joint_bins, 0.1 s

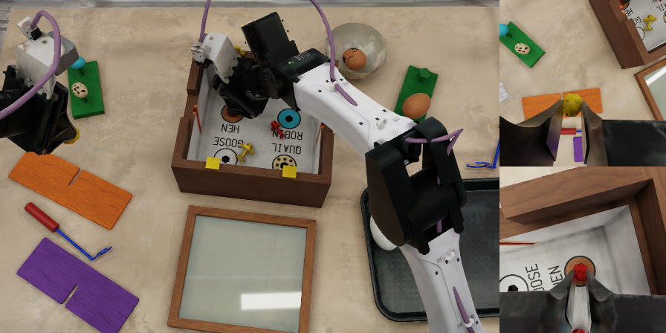R joints 31 138 113 -28 -24 -30, 478 32 43, 27 62 -73, 92 -38 2, 13. L joints 5 81 75 -47 27 32, 349 276 211, 56 -40 -72, -58 -81 0, 22. Camera 0 2 855, 40 0 -92, -1 -100 0

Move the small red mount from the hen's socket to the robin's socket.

126 123 130 121 127 127 13 128 128 128 128 128 128 31
